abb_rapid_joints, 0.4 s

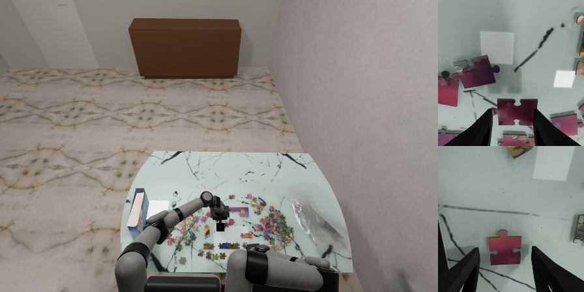R joints -35 85 -82 -128 -17 32 -35, 226 -280 15, 2 0 -100, 100 9 2, 46. L joints -42 -2 -58 -62 -59 -36 -74, 438 -109 35, 1 0 -100, -3 100 0, 35. Camera -105 -69 1245, 67 -2 -74, 0 -100 3
T_ROB_R: MoveAbsJ [-34.8,85.4,-81.5,-128.1,-17.2,32.5,-35.3], vmax, fine, tool0;
T_ROB_R: g_MoveTo 45.5;
T_ROB_L: MoveAbsJ [-41.6,-2.5,-57.9,-61.7,-59.3,-36.5,-74.2], vmax, fine, tool0;
T_ROB_L: g_MoveTo 35.3;

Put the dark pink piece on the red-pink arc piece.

T_ROB_R: MoveAbsJ [-38.7,82.3,-79.5,-130.3,-17.6,35.1,-42.6], vmax, fine, tool0;
T_ROB_R: g_MoveTo 46.5;
T_ROB_L: MoveAbsJ [-43.3,27.8,-70.3,-101.2,-50.1,-22.8,-76.6], vmax, fine, tool0;
T_ROB_L: g_MoveTo 30.1;
